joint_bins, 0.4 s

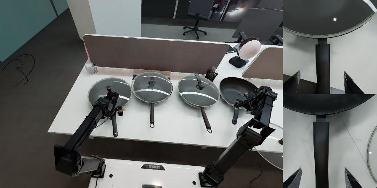R joints -36 121 119 -68 -3 -6, 397 -582 144, 28 -16 -95, -49 -87 0, 60. L joints -13 76 67 -59 -10 -25, 296 265 150, 37 8 -93, 26 -97 1, 61. Camera -113 72 874, 63 2 -78, 7 -100 2

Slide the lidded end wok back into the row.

128 128 128 128 128 128 177 120 122 123 121 125 117 180
